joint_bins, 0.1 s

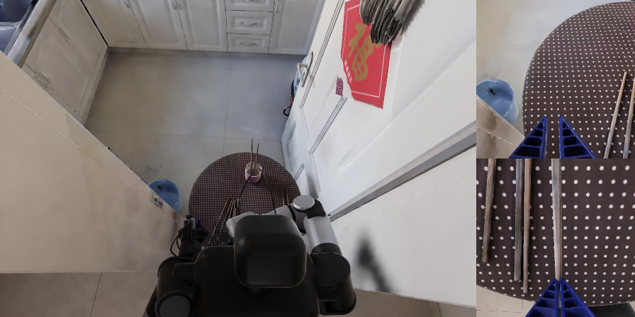R joints -63 -14 85 -109 -53 89 19, 134 37 54, 0 0 -100, 1 -100 0, 4. L joints 45 32 -23 -143 -31 36 43, 244 235 131, 82 0 -57, 0 -100 0, 13. Camera 37 37 1314, 39 0 -92, -2 -100 -1

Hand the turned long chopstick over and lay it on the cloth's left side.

126 127 127 129 124 127 118 0 128 128 128 128 128 128 128 32
